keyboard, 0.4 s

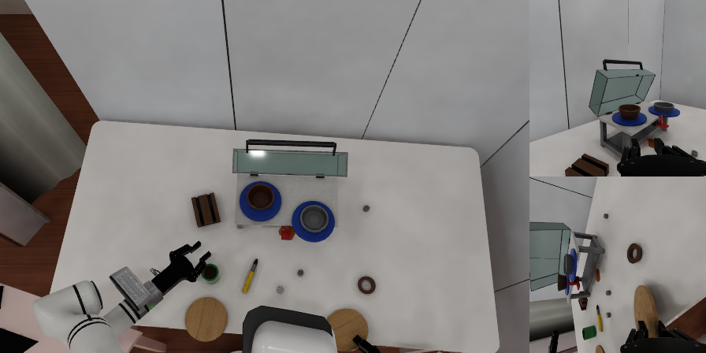R 244 1234 77, -55 53 65, 34 85 -40, 19. L -148 1134 283, 70 18 69, 71 0 -71, 29. Camera 1284, 1 92 39, 100 -1 0

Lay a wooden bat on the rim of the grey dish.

R> r7 j1 x19
